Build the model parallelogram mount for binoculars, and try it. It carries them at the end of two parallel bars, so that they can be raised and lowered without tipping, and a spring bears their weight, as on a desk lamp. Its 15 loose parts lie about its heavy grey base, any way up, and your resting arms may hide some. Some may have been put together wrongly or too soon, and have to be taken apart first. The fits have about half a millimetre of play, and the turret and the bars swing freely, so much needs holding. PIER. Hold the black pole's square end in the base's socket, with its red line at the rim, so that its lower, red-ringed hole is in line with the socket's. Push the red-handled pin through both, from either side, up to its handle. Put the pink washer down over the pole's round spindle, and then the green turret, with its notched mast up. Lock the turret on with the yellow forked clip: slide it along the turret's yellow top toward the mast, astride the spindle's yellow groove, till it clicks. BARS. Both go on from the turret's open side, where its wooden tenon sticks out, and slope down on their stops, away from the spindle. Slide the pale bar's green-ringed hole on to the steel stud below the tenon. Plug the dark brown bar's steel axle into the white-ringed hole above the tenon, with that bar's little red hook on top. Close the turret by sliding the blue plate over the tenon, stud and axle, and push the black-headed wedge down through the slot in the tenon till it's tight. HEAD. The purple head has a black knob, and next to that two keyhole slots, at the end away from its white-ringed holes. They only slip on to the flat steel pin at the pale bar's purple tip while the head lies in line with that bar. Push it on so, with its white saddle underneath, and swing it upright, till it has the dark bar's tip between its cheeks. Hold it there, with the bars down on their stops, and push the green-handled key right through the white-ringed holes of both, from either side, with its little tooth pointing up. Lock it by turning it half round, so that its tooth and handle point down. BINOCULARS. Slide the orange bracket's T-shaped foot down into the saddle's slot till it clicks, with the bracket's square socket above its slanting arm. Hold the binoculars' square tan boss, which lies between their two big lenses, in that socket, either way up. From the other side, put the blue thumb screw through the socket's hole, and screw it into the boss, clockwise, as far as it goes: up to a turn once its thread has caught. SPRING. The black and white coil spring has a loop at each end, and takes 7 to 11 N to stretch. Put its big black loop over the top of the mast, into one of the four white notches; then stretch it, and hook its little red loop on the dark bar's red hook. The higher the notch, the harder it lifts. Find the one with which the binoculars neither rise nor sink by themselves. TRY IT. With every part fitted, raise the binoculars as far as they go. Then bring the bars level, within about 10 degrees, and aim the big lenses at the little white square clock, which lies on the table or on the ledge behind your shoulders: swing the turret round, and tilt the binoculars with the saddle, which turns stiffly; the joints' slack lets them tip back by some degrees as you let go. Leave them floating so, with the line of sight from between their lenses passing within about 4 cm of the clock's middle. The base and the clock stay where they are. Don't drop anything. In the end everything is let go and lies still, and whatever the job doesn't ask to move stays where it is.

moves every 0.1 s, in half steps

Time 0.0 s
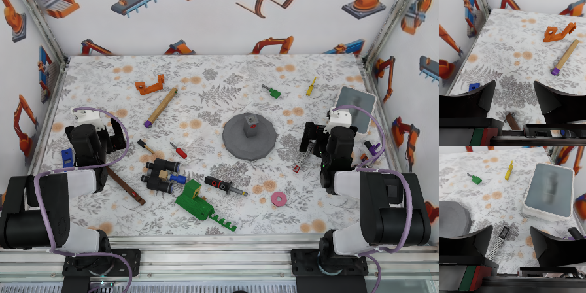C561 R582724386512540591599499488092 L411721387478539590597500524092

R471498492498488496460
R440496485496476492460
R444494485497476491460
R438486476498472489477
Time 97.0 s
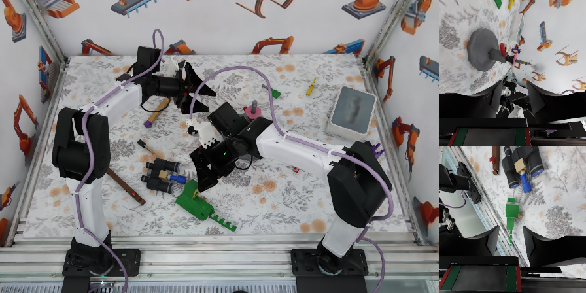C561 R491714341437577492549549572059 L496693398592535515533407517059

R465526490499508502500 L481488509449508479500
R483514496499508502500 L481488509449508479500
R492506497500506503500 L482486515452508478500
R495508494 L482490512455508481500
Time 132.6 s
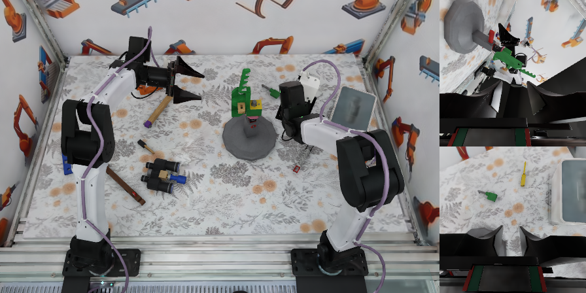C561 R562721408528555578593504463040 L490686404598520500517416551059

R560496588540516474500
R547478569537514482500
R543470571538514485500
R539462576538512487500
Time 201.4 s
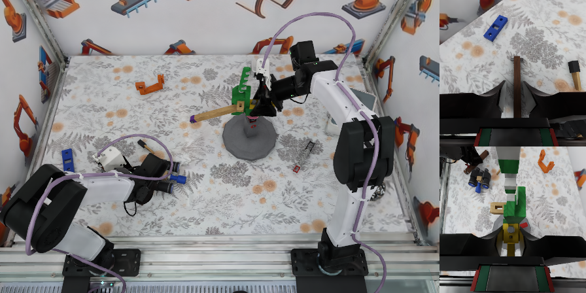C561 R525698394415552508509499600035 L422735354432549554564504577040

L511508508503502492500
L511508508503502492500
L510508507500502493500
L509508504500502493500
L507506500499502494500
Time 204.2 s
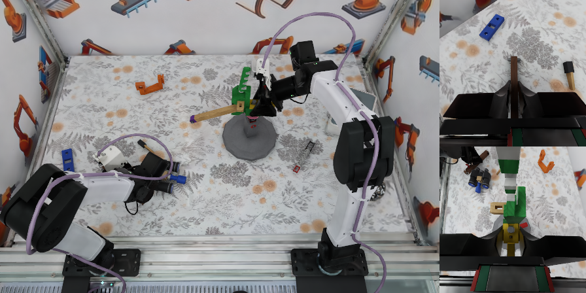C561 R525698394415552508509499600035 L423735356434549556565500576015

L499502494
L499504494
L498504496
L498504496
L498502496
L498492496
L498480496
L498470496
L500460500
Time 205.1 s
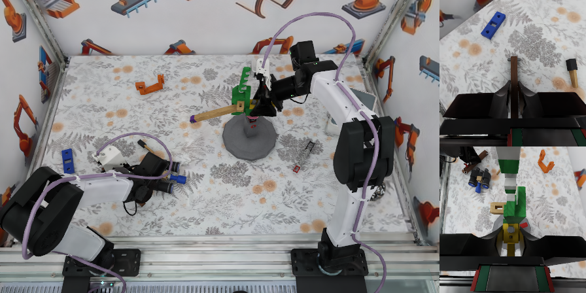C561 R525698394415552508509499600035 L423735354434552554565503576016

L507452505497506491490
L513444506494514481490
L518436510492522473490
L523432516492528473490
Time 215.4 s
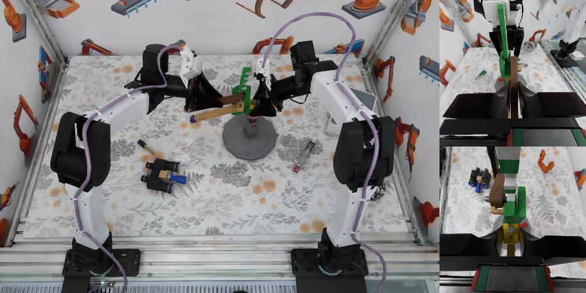C561 R525698394415552508509499600035 L505685392599508493493499400016

L498508499
L498508499
hold
hold
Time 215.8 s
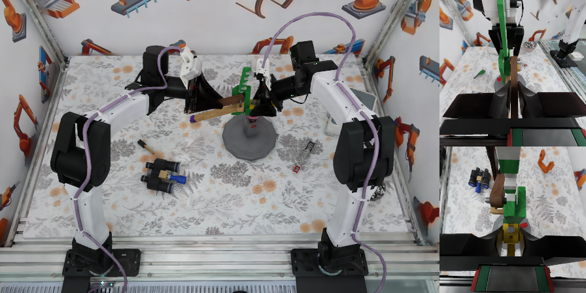C561 R525698394415552508509499600035 L505686391599508493493497400016

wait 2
L499498504
L500498507
L499498512502500501490
L501496516
L502496514
L502496511
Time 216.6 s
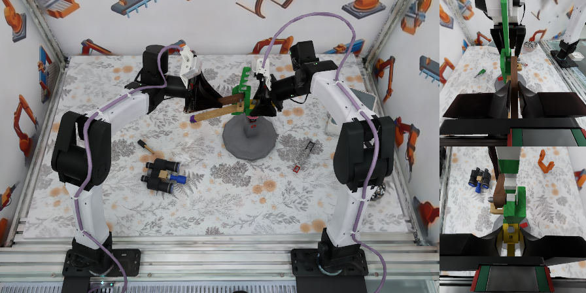C561 R525698394415552508509499600035 L504686392599508493493496400016

L503496507
L503496507
L501496508
L501496508
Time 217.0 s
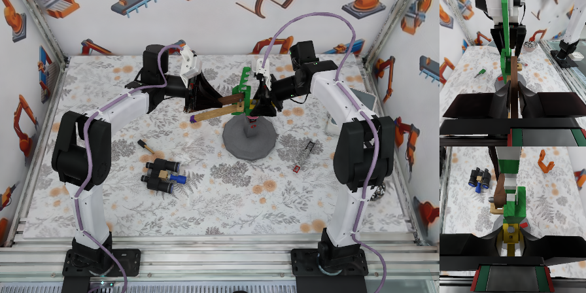C561 R525698394415552508509499600035 L504686392599509493493497400016

L501496506
hold
hold
hold
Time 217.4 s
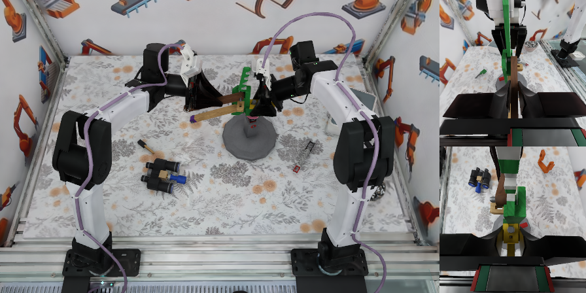C561 R525698394415552508509499600035 L504686393599509493493497400016

L501500506502500501490
L501500513
L501500513502498501490
L498502513
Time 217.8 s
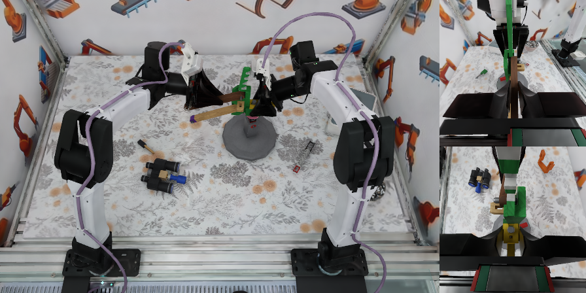C561 R525698394415552508509499600035 L505686394599509493493498400016

L499500516502496501490
L499500516
L498498510
L498498506
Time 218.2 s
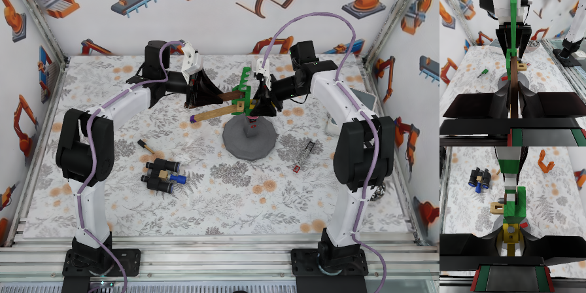C561 R525698394415552508509499600035 L505686396599510493493498400016

L498498506
L498498506
L498498506
L498498506
L498498506
L498498506
L498498506
L497498505
L498498503
L498498503
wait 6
L500502503502498494490
L502504504501498488490
L502506504501500481490
L503508502499500480490
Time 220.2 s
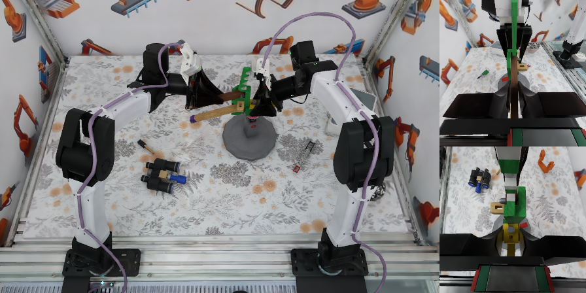C561 R525698394415552508509499600035 L505687396600505494494498400016

L503504502500502483490
L500502503501500488490
L500500503502500494490
hold
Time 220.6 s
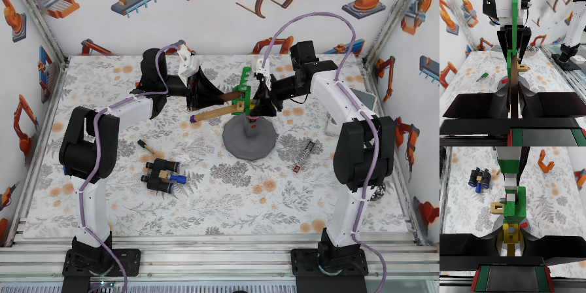C561 R525698394415552508509499600035 L505687396600500493493497400016

hold
hold
hold
hold
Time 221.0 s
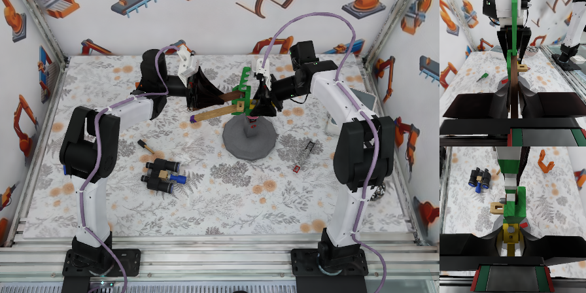C561 R525698394415552508509499600035 L505688396600499493493498400016

hold
hold
hold
hold
L499500502500498497490
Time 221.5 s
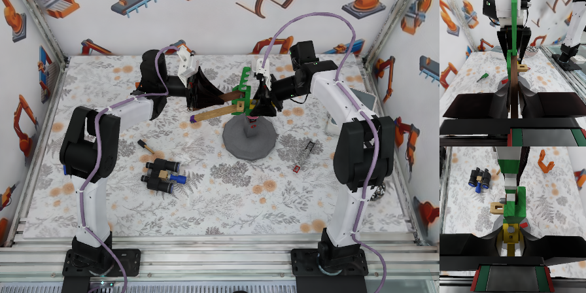C561 R525698394415552508509499600035 L505688396600499493493498400016

L500502500
L502502501501498496490
hold
hold
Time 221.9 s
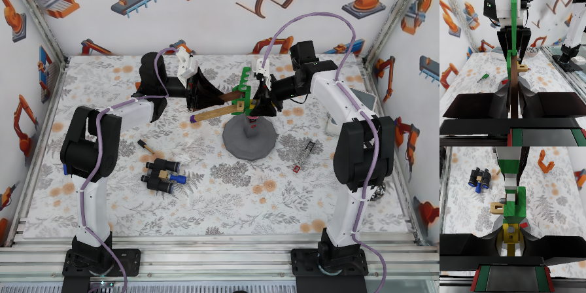C561 R524698394415552508509499600035 L505688396600497493493499400016

L500500500498500499514
L499500502498500499514
L502502501498500499512
L508510489493506503500
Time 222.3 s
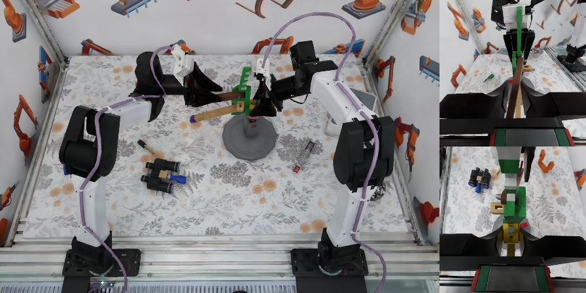C561 R525698394415552508509499600035 L504686399600496498498503400029

L514514480491510503500
L511516481489508505500
L505506482491508503500
L501498484491508503500
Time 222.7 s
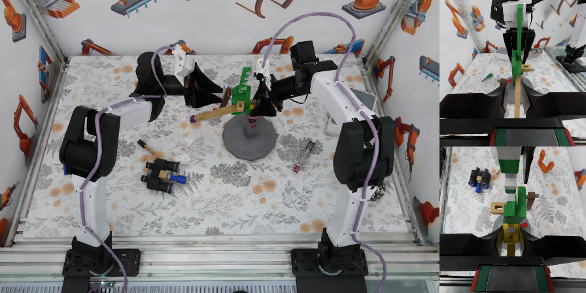C561 R525698394415552508509499600035 L504687399600496498498500400029

L494486488494506501500
L490476490496506502500
L478450490499506502500
L469424488502506501500
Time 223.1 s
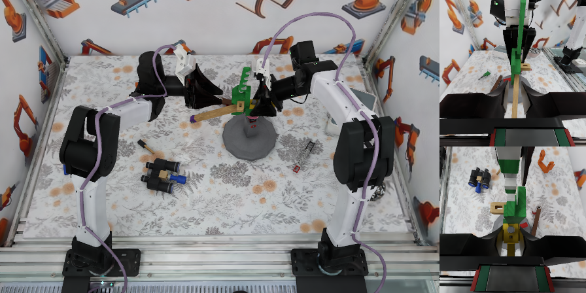C561 R525698394415552508509499600035 L504688398600498497497494400029

L470422491507506497500
L475424490512506496500
L486440485512506496500
L491450484509506497500
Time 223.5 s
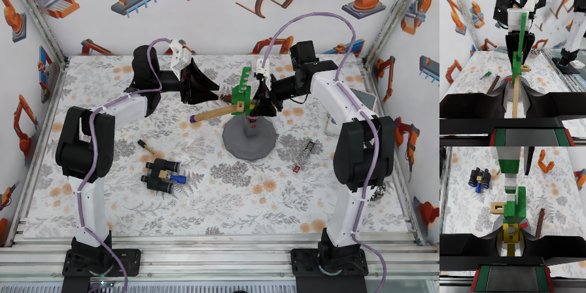C561 R525698394415552508509499600035 L501684399600498497497494400029

L491452484509506497500
L491452484509506497500
L492456487509506497500
L493466493507504497500
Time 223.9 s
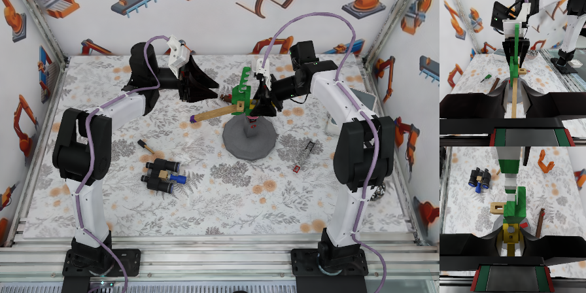C561 R525698394415552508509499600035 L501679397600497495495498400029

L495484497
hold
L500508500
L500506503
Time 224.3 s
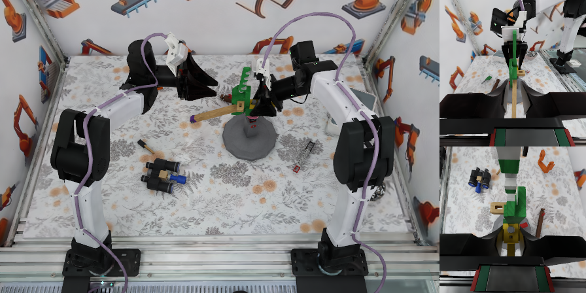C561 R525698394415552508509499600035 L500677397600496494494499400029

L500506503
L500506503
L500506503
L500506503
L500506503
L502506501
L500506503
R500502500498500499514 L500506503
R500502500498500499514 L500506503
R500502500498500499513 L502506501
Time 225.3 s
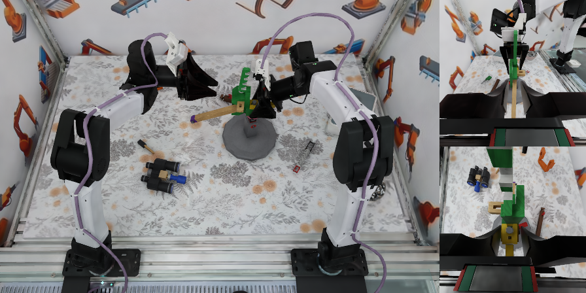C561 R525699395416553508509499600047 L500677397600496494494498400029

R500494500 L500506503
R500494500 L500506503
R500494500 L502506501
R507490500 L500506500
R516486499 L500506500
R521480498 L500506500
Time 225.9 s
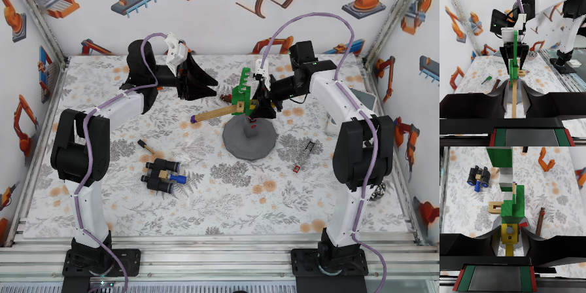C561 R525699395416553507508499600047 L500677397600496494494499400029

R525476496 L500506500
R547462496 L500506500
R566446497 L500506500
R562402487504504505494 L500506500
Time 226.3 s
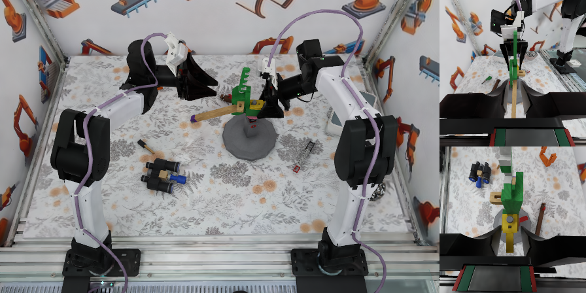C561 R531697394417555507509501600046 L500677397600496494494499400029

R546366476505506506494 L500506500
R534342462504506508500 L500506500
R536328452504510508500 L500506500
R531362456504508508500 L500506500
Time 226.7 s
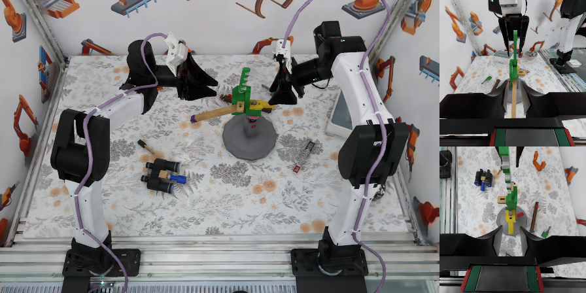C561 R537681394417555511513500599042 L500677397600496494494499400029

R550396459504514508500 L500506500
R567422464503520509500 L500504500
R558430472506518509500
R542462488510514510500
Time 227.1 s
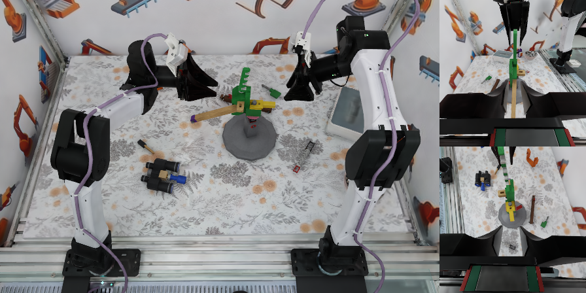C561 R547676392419556517522503597042 L500677397600496494494499400029

R521496498511508508500
R516524511511508508500
R511506522519506508500
R512502535523508509500
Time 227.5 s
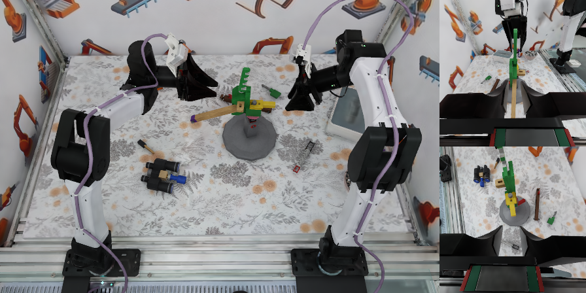C561 R549686391419557515524508597042 L500678397600496494494498400029

R511504544523508509500
R510522546520508509500
R509506540520508509500
R506516548519508508500
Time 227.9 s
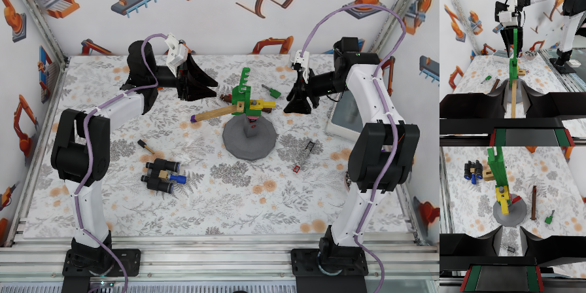C561 R549693395419556519526505596042 L500678397600496494494498400029

R504526554516508509500
R502542560513506509500
R502532550510506510500
R498534552511506508500
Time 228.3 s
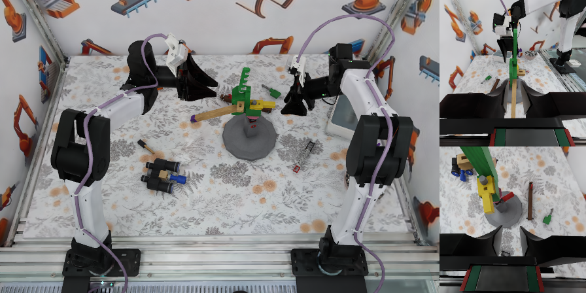C561 R549703401419555521528504596042 L500678397600496494494498400029

R494530554513504509500
R491540562513504506500
R492530550510504507500
R486530551510504507500
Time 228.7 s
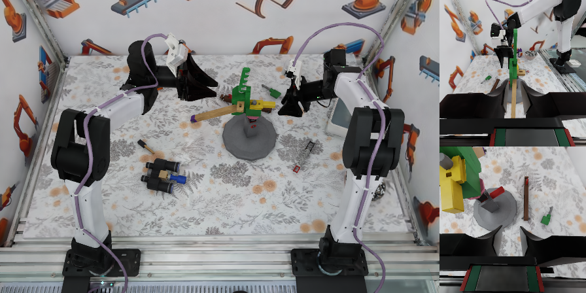C561 R549713407420555523530504595042 L500678397600496494494498400029

R483528556513502506500
R482532561513502506500
R485528556511502505500
R488510555513504506500
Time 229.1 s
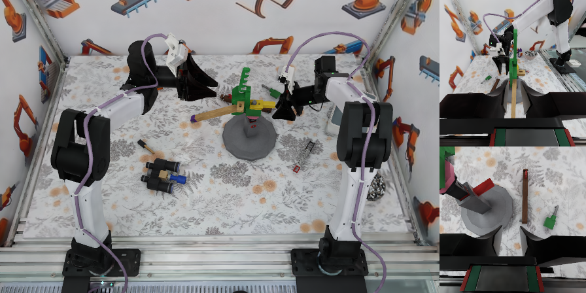C561 R547725411419555521530507595042 L500678397600496494494498400029

R490490556517504507500
R489480558518502505500
R489478554518502505500
R490478546515502506500
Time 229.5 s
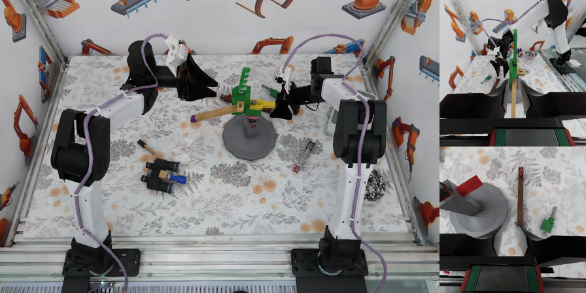C561 R546728415419555523530505595042 L500678397600496494494498400029

R491478540514502505500
R491476540514502505500
R493476541514502505500
R491476540513502506500
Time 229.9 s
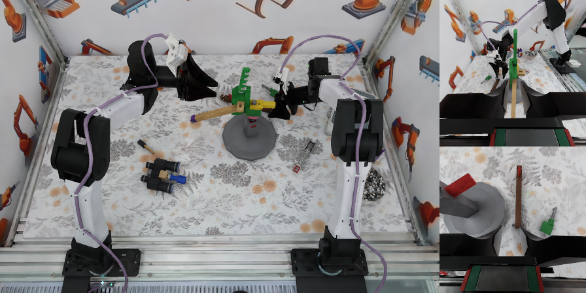C561 R545730417420555523530505595042 L500678397600496494494498400029

R494472537513502506500
R494470533513502506500
R495466528513502506500
R495466528513500506500
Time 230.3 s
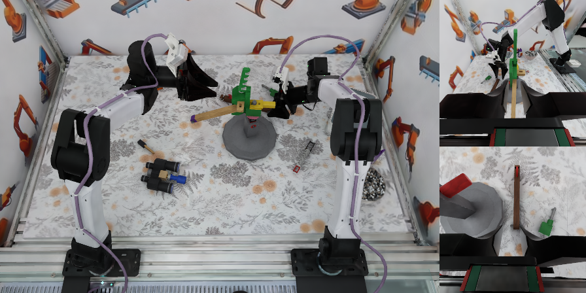C561 R545731418420555523531505595042 L500678397600496494494498400029

R496466527513500506500
R496466527513500506500
R497470522511500505500
R495476514508500506500
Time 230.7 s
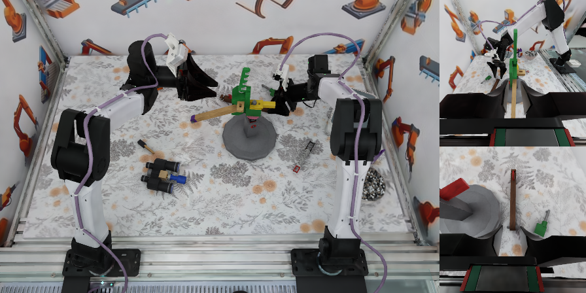C561 R545729420420554526531502595042 L500678397600496494494498400029

R495482507507500505500
R498486503
R498490499
R501492496
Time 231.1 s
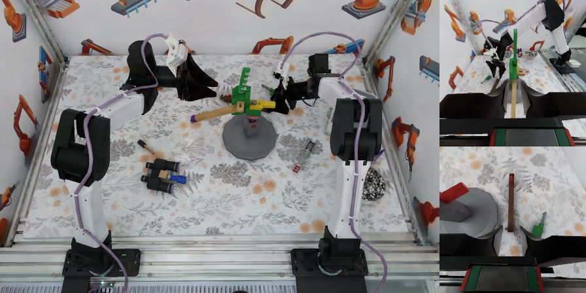C561 R544728422419552527531500595042 L500678397600496494494498400029

R501494496
R501494496
R501496496
R501496496
R501496496
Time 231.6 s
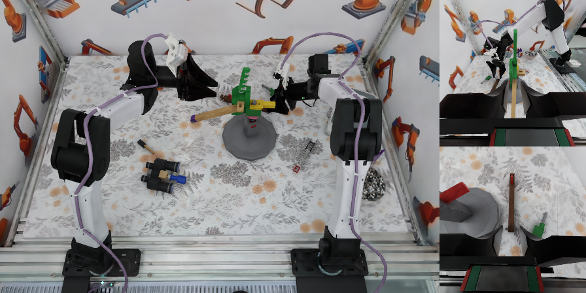C561 R544728421418551527531500595042 L500678397600496494494498400029

R501492498
R503490500
R502490501
R500492500
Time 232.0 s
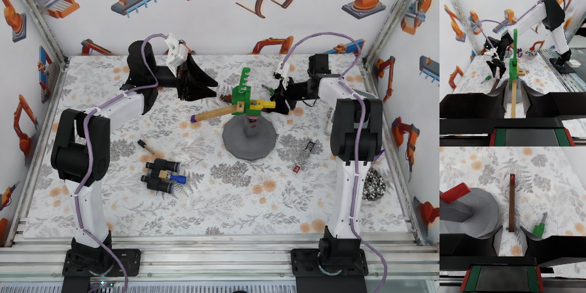C561 R544728421418551527531500595042 L500678397600496494494498400029

hold
hold
hold
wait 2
R488516504
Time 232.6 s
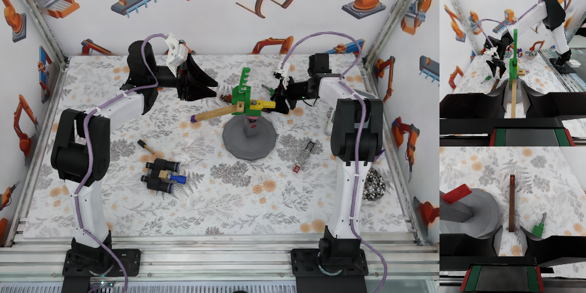C561 R544727421418551527531500595042 L500678397600496494494498400029

R474526509497500500500
R474526509
R470534511
R475544512
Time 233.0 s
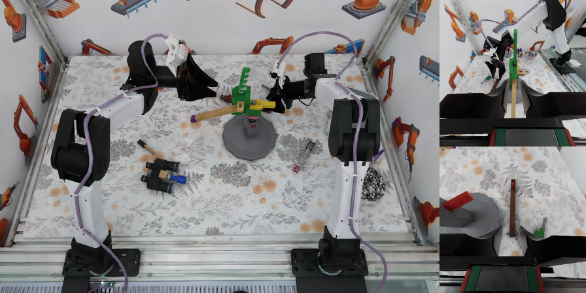C561 R541727422418550527531499595042 L500678397600496494494498400029

R478552514
R482556512494502498500
R484564509492502497500
R487566508491502496500
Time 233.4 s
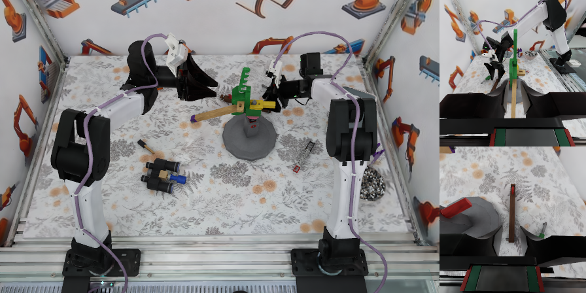C561 R537727423417549527530498595042 L500678397600496494494498400029

R490564508492502494500
R489564509492502494500
R488560511493502495500
R488558511493502495500
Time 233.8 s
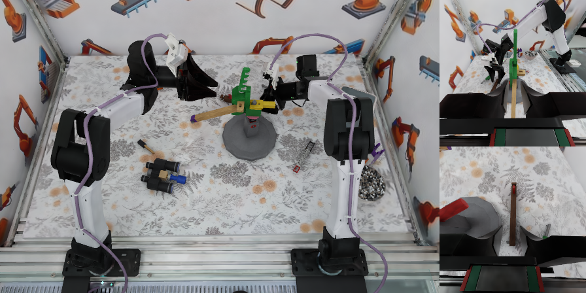C561 R535730423417550526530500595042 L500678397600496494494498400029

R492552511495502497500
R496548512496502495500
R499546512496502495500
R500546510496502495500
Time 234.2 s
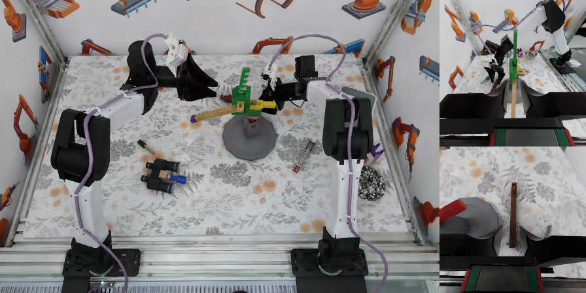C561 R535730423417550526530500595042 L500678397600496494494498400029

R500546510495502497500
R499546509495502497500
R499540509
R498520506
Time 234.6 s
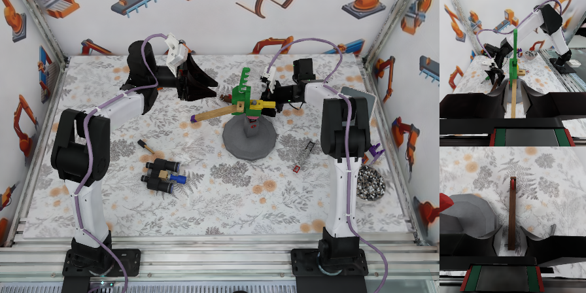C561 R535735424418551526531501595042 L500678397600496494494498400029

R499508504
R500508500
R501508498
R501506498
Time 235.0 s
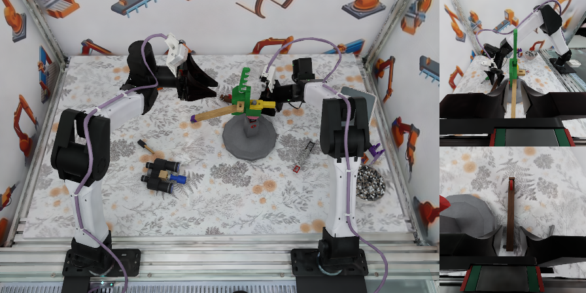C561 R535735425418551526531500595042 L500678397600496494494498400029

R500506497
R501506496
R501506496
R501506496
R501506496
R501506496
R501506496498500499460
R501506496498500499460
R502506494497500500478
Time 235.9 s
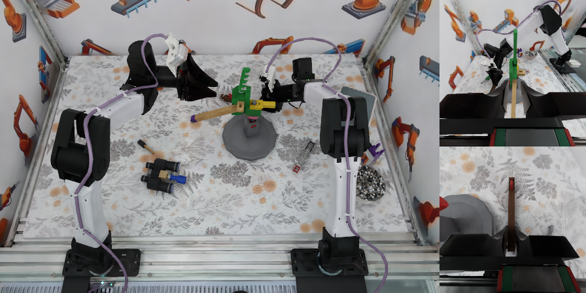C561 R535735425418551527531500595016 L500678397600496494494498400029

R500506493496500499485
R500506493497500500485
R500506493497500500485
R500506493
R500506493
R500506493
R500506493
R502506494
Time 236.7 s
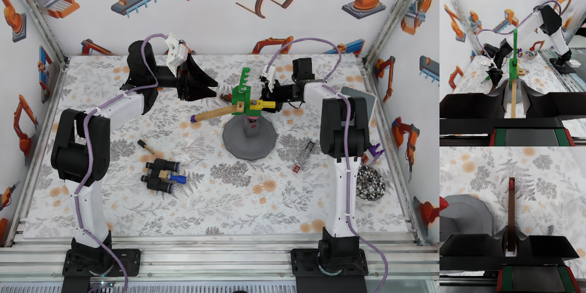C561 R534735425418550527531499595016 L500678397600496494494498400029

R502506494
R501504496
R501504496
R501504496
R502504497
R502504497
R502504497
R502504497
R502504497
R502504497
R502504497
R501494496 L486472502503492500500
R501484496 L473446503506484499500
R501482496 L473442503506484499500
